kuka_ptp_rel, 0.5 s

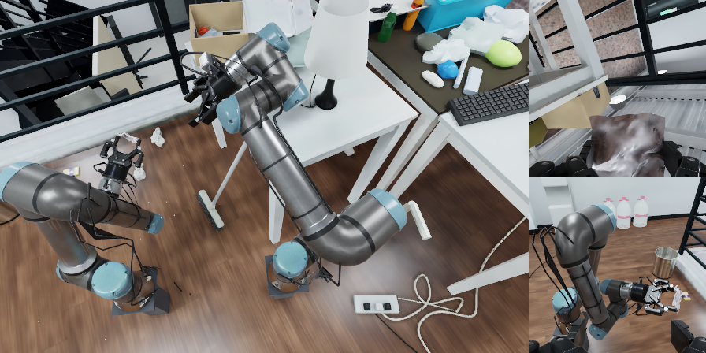R joints -59 -75 -78 -90 137 -234, 314 -39 990, -10 79 -61, 99 13 0, 87. L joints 64 -74 147 -270 -85 18, 478 243 716, 90 -34 28, 27 92 27, 73. Camera -284 -177 1609, 51 -6 -86, -12 -99 0

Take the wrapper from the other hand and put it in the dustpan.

L: PTP_REL {A1 -10.29, A2 -1.51, A3 -10.62, A4 -7.32, A5 -5.71, A6 17.39}
L: GRIP(33.7)
